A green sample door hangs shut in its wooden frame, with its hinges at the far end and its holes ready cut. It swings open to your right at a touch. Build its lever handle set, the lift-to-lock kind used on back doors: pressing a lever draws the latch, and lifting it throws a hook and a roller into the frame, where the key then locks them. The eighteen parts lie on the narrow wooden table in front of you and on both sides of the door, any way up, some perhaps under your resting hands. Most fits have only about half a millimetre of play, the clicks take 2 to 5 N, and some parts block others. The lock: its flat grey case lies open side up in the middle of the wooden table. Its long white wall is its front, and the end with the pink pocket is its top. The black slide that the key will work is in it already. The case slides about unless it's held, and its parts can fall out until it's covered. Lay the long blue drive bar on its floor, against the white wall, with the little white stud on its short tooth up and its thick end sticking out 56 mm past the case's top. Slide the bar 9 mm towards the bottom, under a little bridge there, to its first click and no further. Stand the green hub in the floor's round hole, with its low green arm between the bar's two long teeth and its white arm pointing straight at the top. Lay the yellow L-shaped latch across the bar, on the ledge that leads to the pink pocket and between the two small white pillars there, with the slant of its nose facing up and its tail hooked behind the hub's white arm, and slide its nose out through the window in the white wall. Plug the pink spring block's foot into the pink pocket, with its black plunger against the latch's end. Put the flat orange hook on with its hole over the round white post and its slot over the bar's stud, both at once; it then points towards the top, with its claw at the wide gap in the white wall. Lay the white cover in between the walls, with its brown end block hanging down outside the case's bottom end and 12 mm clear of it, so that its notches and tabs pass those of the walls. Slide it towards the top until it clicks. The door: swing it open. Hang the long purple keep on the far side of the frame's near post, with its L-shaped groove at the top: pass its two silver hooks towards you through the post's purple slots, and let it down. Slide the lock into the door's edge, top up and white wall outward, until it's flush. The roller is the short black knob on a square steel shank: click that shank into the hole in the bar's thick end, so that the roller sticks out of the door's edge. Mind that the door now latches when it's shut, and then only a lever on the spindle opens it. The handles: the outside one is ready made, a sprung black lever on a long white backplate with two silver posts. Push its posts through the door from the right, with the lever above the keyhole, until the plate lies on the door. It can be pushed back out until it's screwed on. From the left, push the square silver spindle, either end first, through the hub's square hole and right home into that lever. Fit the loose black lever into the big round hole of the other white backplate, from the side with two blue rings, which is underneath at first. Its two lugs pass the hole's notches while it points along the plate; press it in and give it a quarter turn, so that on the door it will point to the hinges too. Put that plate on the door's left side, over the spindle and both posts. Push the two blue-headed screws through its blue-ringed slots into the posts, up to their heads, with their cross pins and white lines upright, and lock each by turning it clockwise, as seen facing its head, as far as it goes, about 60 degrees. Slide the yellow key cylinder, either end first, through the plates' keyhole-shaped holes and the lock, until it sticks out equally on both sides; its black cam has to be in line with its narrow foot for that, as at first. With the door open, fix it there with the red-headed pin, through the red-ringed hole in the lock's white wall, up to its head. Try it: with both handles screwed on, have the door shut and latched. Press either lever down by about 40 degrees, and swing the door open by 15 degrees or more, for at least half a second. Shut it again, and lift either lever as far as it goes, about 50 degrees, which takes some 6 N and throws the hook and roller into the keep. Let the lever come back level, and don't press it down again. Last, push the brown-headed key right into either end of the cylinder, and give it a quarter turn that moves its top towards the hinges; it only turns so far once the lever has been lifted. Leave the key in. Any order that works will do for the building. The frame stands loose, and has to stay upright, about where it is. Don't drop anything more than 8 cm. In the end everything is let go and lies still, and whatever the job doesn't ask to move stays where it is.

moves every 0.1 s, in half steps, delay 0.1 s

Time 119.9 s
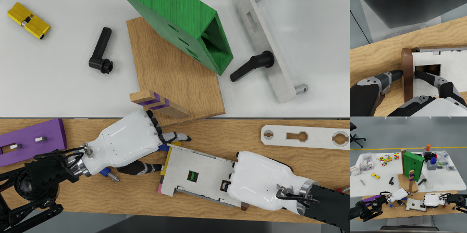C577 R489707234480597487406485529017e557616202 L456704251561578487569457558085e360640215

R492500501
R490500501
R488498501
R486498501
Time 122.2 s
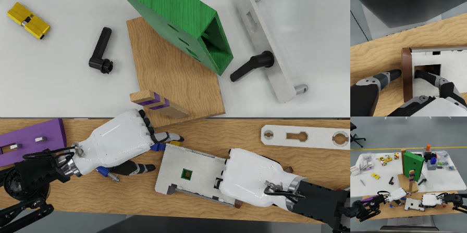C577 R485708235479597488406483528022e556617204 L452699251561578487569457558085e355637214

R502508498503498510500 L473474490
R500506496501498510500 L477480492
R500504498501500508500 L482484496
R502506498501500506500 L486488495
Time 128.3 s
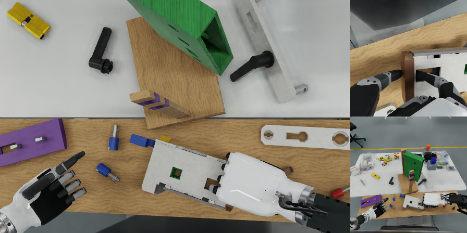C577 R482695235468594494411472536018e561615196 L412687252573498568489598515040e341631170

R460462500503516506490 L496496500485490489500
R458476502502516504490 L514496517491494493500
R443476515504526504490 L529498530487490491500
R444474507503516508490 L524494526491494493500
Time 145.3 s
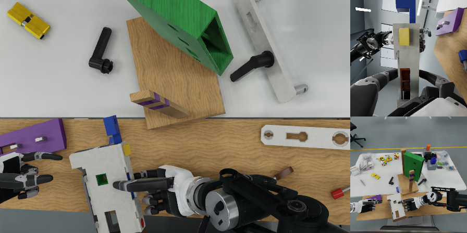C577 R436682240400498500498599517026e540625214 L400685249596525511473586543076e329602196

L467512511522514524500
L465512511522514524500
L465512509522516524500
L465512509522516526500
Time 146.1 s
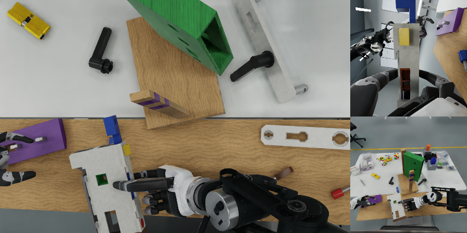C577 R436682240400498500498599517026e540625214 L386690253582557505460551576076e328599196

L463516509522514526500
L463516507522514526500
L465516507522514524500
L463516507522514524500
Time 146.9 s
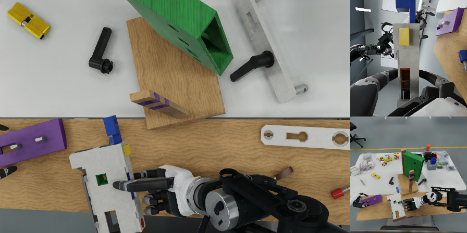C577 R436682240400498500498599517026e540625214 L372696258558581512470506595076e328602194

L494518503505500506500
L504522504
L504524504502500502500
L505518506502502504500
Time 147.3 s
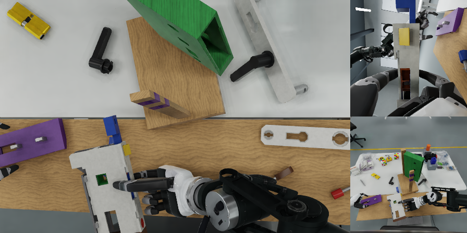C577 R436682240400498500498599517026e540625214 L372700258555582514471503596076e329607193

L504514504
L502512504502500502500e504524482
L502514504e506528477
L500516500500498502500
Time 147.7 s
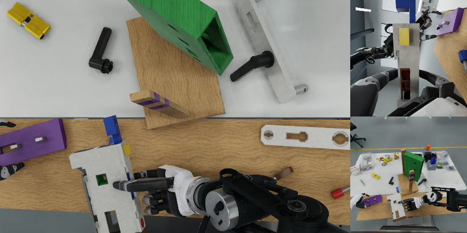C577 R436682240400498500498599517026e540625214 L373703259554583515472501596076e330611191

L500512502
L500506502
hold
hold
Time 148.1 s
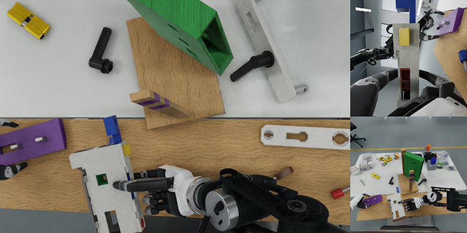C577 R436682240400498500498599517026e541625212 L373705259554583515472501596076e331613190

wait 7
R528498493512508503490
R553496487527516506490
R574504479528520503490
R576504479526522504490
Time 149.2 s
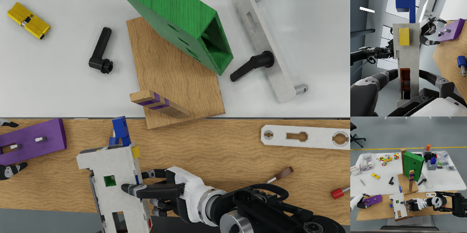C577 R444680239400494508497594534026e548625205 L373705259554583515472501596076e331614190

R574504479527522506490
R574506477527520506490
R574506479526520504490e537502416
R575504481526522504490e531502417
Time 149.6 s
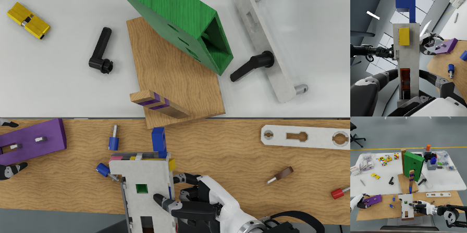C577 R458678237403486520499583556026e557625191 L373705259554583515472501596076e331614190

R573502481524522504490
R573502485526522500490
R574498495528522497490
R572494499526522498490
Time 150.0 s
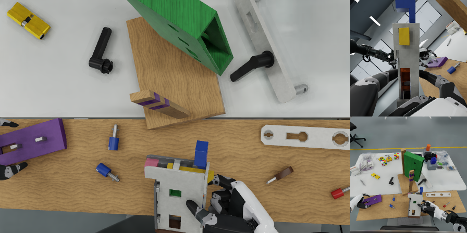C577 R472675236407478531508569572026e561625178 L373705259554583515472501596076e331614190

R569486510526522496490
R565484512524522494490e503502440
R543492508516514495490e497506442
R538504501507514493490
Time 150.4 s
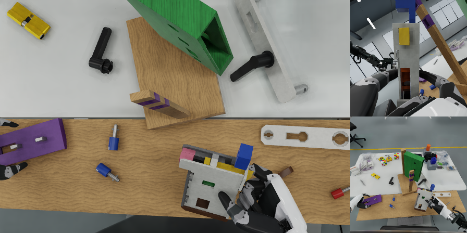C577 R485671240412474539520554582026e562624170 L373705259554583515472501596076e331614190

R546486520517518492490
R538484521515514493490
R535490527515514491490e489512467
R542484542521518486490e483522463
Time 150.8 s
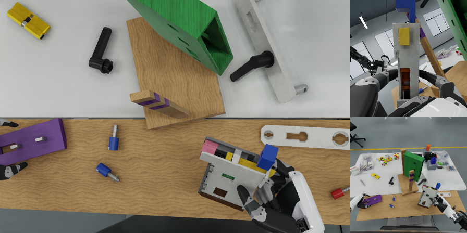C577 R493666246415473545532540586026e561625166 L373705259554583515472501596076e331614190

R526500522509514491490
R519500530509512489490
R527490552517516484490
R522486546517512488490e473532486
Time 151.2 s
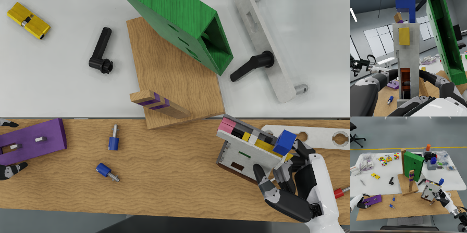C577 R499664254418476552545529584026e558629163 L373705259554583515472501596076e331614190

R513490549515510487490e465540485
R511506551511514485490
R511498551511514487490
R509490551513512487490
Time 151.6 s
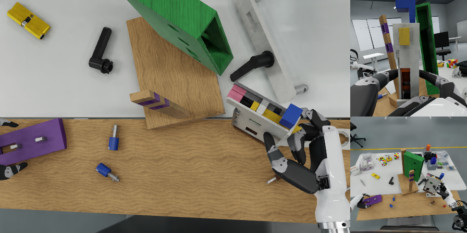C577 R502662265420479557555515582026e552636164 L373705259554583515472501596076e331614190

R504494548513510487490e465534513
R504492544511508489490e463534507
R499504530506506495490
R500502520504504496490
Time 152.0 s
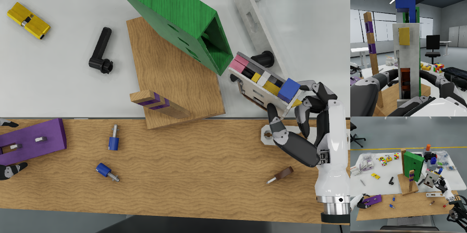C577 R504661273422481560560504580026e547641167 L373705259554583515472501596076e331614190

R493498517
R489500513e480516502
R487500511e476518498
R487504507
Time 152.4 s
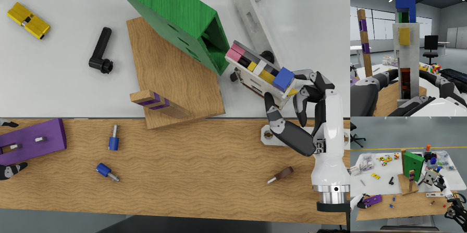C577 R502660277422481560561502579026e545643169 L373705259554583515472501596076e331614190

R490506505
R493502507
R493502509
R491502509502502498490e482510500
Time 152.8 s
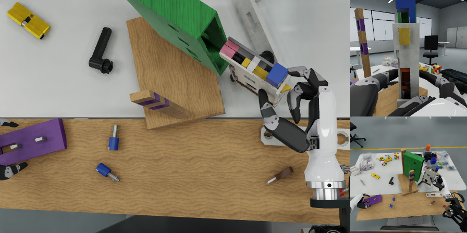C577 R500661278422481560561503579026e542644169 L373705259554583515472501596076e331614190

R494502505e486510497
R496504498
R500506498
R500504498
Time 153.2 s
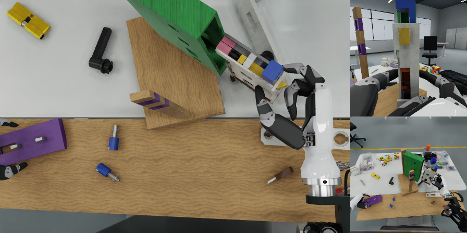C577 R499661278423481561561502579026e540646170 L373705259554583515472501596076e331614190

R500504498
R500504498
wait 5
R498500502
R494500505
R492500505
R493498507498500500490
R494498505
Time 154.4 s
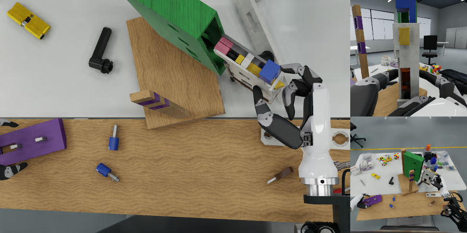C577 R499662279423482561562502579026e540646170 L373705259554583515472501596077e331614190

R496494502
hold
hold
hold
hold
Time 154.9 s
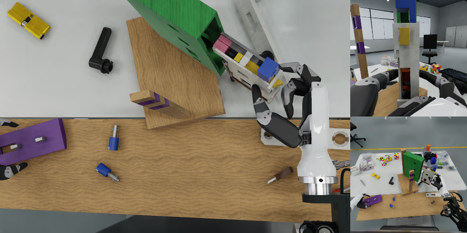C577 R498661279423482561562502579026e540646170 L373705259554583515472501596077e331614190

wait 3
R496500502
R492500505
R491502507
R494502505
R494502505
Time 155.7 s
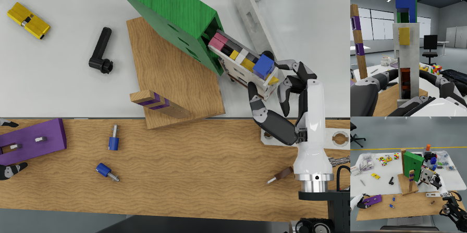C577 R497661280423481561562502579026e539646171 L373705259554583515472501596077e331614190

R493502507
R491502507
R494502505e488508499
R494502505e486508497
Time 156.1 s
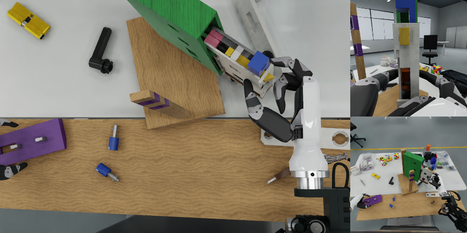C577 R495660282423482561561502579026e538647172 L373705259554583515472501596077e331614190

R492506505
R490506505
R494502505
R494502505
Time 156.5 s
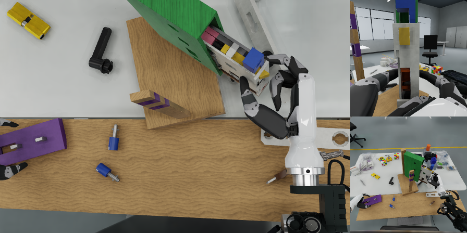C577 R494661283423481561562502579026e536648173 L373705259554583515472501596077e331614190

R493504507
R493504507
R492502505
R492502505
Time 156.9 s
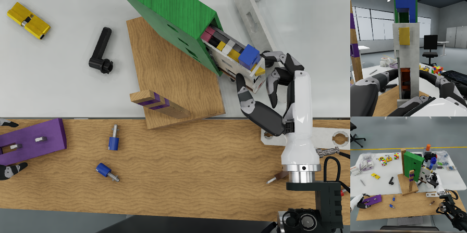C577 R492661284423481561562502579026e535648174 L373705259554583515472501596077e331614190

R491502507
R492502505
R492502505
R493504507
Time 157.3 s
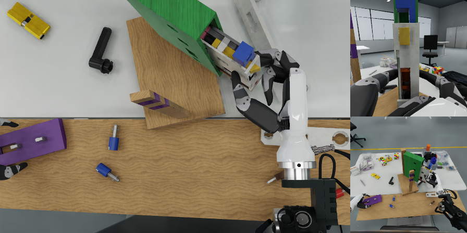C577 R491661285423481561562502579026e534649175 L373705259554583515472501596077e331614190

R491502507
R494502505
R492502505
R489500507
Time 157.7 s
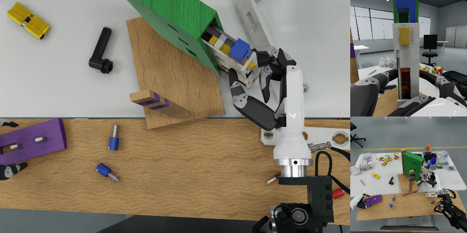C577 R490661286423482561562502579026e533649176 L373705259554583515472501596077e331614190

R489500507
R494500505
R494500505
R491500507
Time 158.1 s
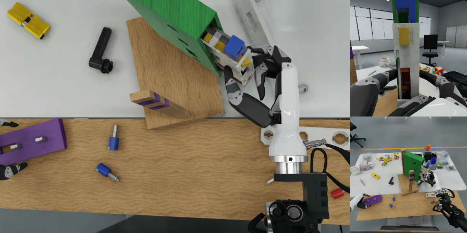C577 R488661287423482561562502579026e532650177 L373705259554583515472501596077e331614190

R489500507
R492500505
R492500505
R490500505e503498512
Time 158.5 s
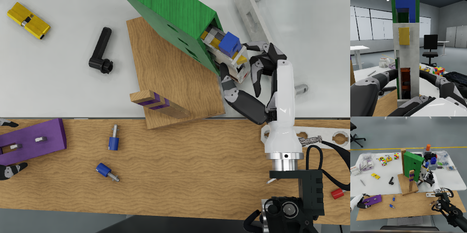C577 R486661288423482561562502579026e531650179 L373705259554583515472501596077e331614190

R491500507e501498514
R497500506
hold
hold
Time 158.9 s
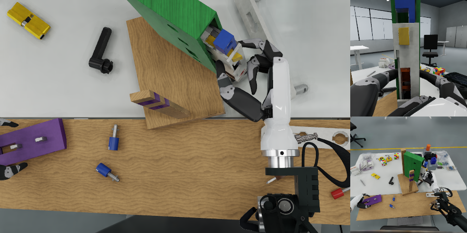C577 R485661289423482561562502579026e531650180 L373705259554583515472501596077e331614190

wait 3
R500500498
R500500498500500500522
R500500498500500500522
R500500498500500500517
R500504498498500500505
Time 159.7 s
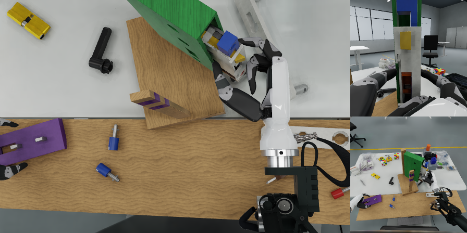C577 R485660289423481561562502579035e531650180 L373705259554583515472501596077e331614190

R500504498
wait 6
R504500500
R506500497
R511500493
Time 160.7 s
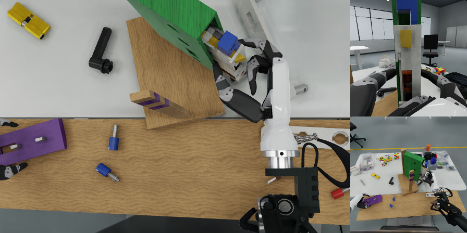C577 R485661288423482561562503579035e532649179 L373705259554583515472501596077e331614190

R515500489
R534500477
R545500468
R540502474
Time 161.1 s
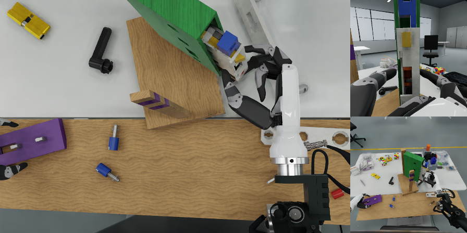C577 R491661284423481561562503579035e534649176 L373705259554583515472501596077e331614190

R515516489500500500461
R500528500500500500461
R494532505500500500491
R493524507
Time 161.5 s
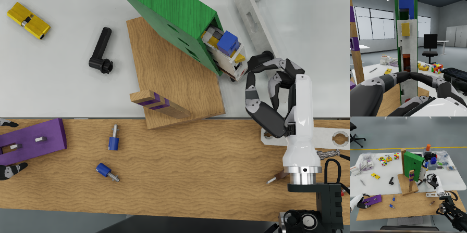C577 R493665283423482561562502579000e535648174 L373705259554583515472501596077e331614190

R493518507
R494508505
R494506503
R494508503
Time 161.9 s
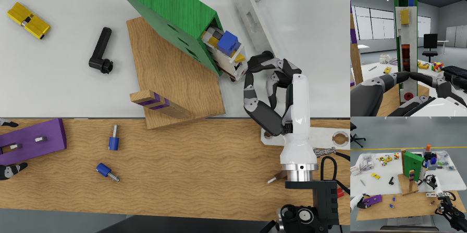C577 R492668284423481561562502579000e533649176 L373705259554583515472501596077e331614190

R494510503
R496510502
R496510502
R494508505
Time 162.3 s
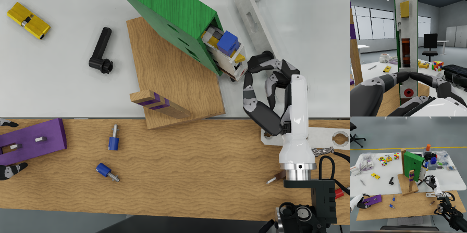C577 R492671284423482561562502579000e531650177 L373705259554583515472501596077e331614190

R494504503e488506499
Re490504497
hold
hold
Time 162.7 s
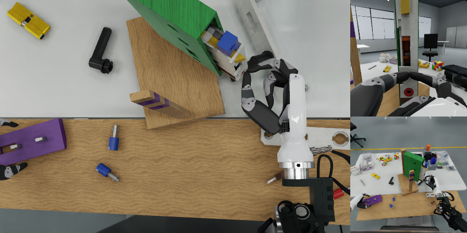C577 R491671284423481561562502579000e530650177 L373705259554583515472501596077e331614190

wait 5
R496500504
R493500507
R491498509
R494498505
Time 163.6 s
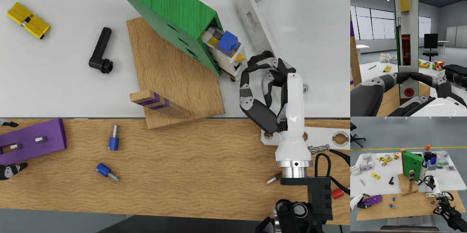C577 R490671285423481561561502579000e529651178 L373705259554583515472501596077e331614190

R494498505
R491500507
R489498507
R490498505
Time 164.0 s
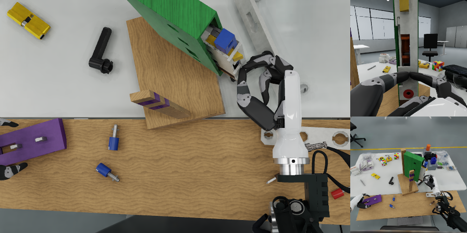C577 R489671286423481561562502579000e528651179 L373705259554583515472501596077e331614190

R490500505
R491500507
R489500507
R490500505
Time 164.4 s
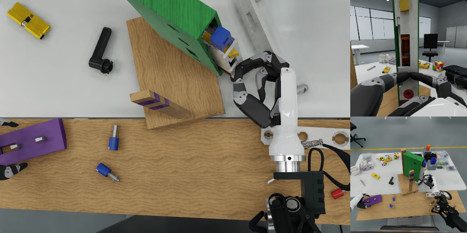C577 R488671287423481561562502579000e527651180 L373705259554583515472501596077e331614190

R490500505
R490500505
R489498507
R490498505
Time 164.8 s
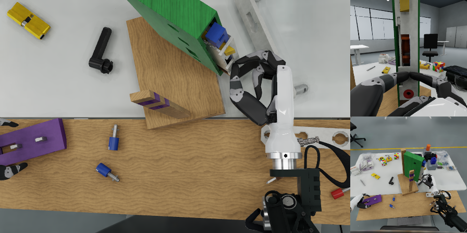C577 R487671288423481561562502579000e526651181 L373705259554583515472501596077e331614190

R490500505
R489500507
R487500507
R490498505
